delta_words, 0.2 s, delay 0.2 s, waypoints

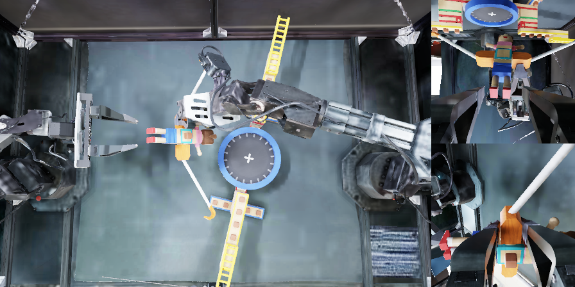R -78 629 124, -69 72 -3, 72 69 8, 21. L -180 590 88, 94 35 -1, 1 -1 100, 43. Camera 853, -1 99 11, 100 1 0

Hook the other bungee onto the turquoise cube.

R right 1 up 2 near 1 cw 1 close 21 L down 3 away 3 tipaway 0 open 1
